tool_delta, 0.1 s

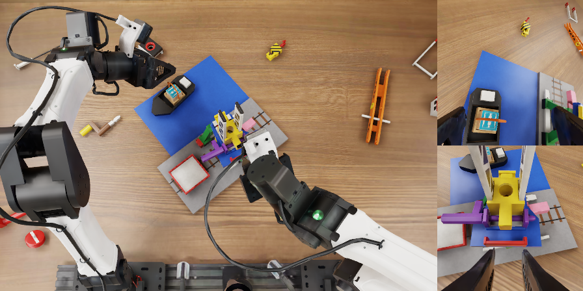R 58 742 211, -33 68 66, 89 0 45, 24. L -142 740 436, 73 58 36, 66 -47 -59, 73. Camera 890, -1 95 31, 100 1 0

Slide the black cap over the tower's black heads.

R500500500500500500499 L504446511515498515501
